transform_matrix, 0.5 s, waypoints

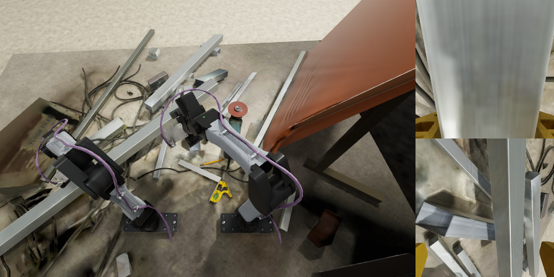R 310 68 208, 45 41 -79, 61 50 61, 91. L 166 427 83, -6 1 -100, 73 68 -4, 49. Camera -165 -28 907, 52 0 -85, 1 -100 1
right matrix: -0.650 0.612 0.451 0.310 0.760 0.504 0.412 0.068 0.024 0.610 -0.792 0.208; gripper: 0.091
left matrix: -0.682 0.729 -0.058 0.166 0.730 0.683 0.009 0.427 0.046 -0.036 -0.998 0.083; gripper: 0.049

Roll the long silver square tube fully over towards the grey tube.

right gripper: 0.090
left matrix: -0.670 0.742 -0.031 0.167 0.742 0.671 0.018 0.428 0.034 -0.011 -0.999 0.094; gripper: 0.013
